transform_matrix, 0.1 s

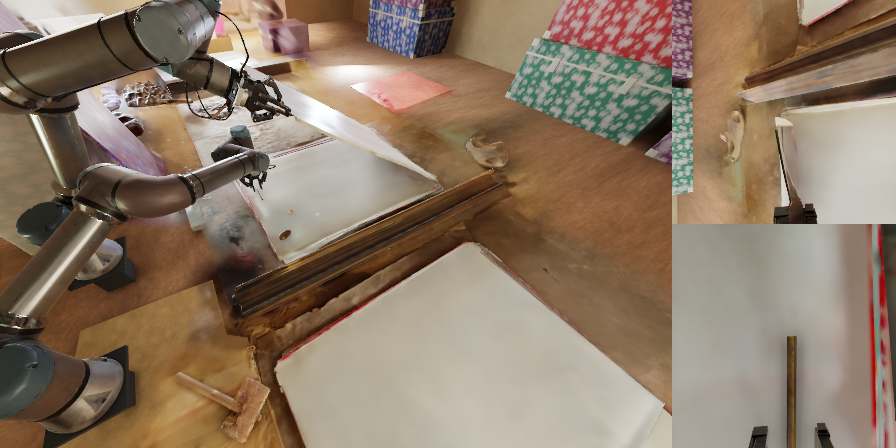R 618 422 31, 0 2 -100, -100 0 0, 30. L 727 121 515, 81 -5 -58, -58 4 -82, 10. Camera 492 -586 845, 33 56 -76, 87 -50 1
right matrix: -0.004 -1.000 -0.003 0.618 -1.000 0.004 0.019 0.422 -0.019 0.003 -1.000 0.031; gripper: 0.030
left matrix: -0.059 -0.577 0.814 0.727 -0.998 0.035 -0.047 0.121 -0.001 -0.816 -0.578 0.515; gripper: 0.010

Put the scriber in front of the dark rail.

right matrix: -0.003 -1.000 -0.002 0.619 -1.000 0.003 0.002 0.413 -0.002 0.002 -1.000 0.021
left matrix: -0.058 -0.576 0.815 0.727 -0.998 0.034 -0.047 0.121 -0.001 -0.816 -0.577 0.515; gripper: 0.000
